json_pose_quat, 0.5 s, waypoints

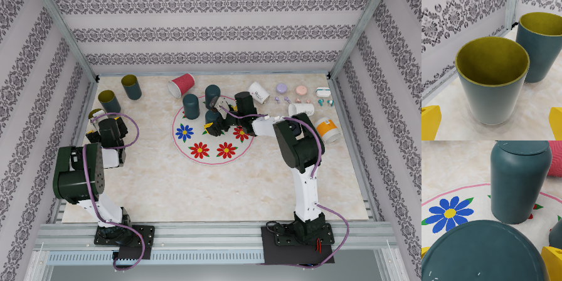R 448 9 69, 34 83 -45, 92 -39 -1, 86. L 397 430 92, 76 52 -39, 57 -82 -1, 87. Camera -162 -1 955, 50 1 -87, 0 -100 -1
{"right": {"position": [0.448, 0.009, 0.069], "rotation": [0.296, -0.709, -0.469, -0.435], "gripper": 0.086}, "left": {"position": [0.397, 0.430, 0.092], "rotation": [0.166, -0.797, -0.246, -0.526], "gripper": 0.087}}

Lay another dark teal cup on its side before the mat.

{"right": {"position": [0.446, 0.002, 0.107], "rotation": [0.298, -0.704, -0.470, -0.440], "gripper": 0.087}, "left": {"position": [0.398, 0.432, 0.096], "rotation": [0.168, -0.791, -0.248, -0.533], "gripper": 0.086}}
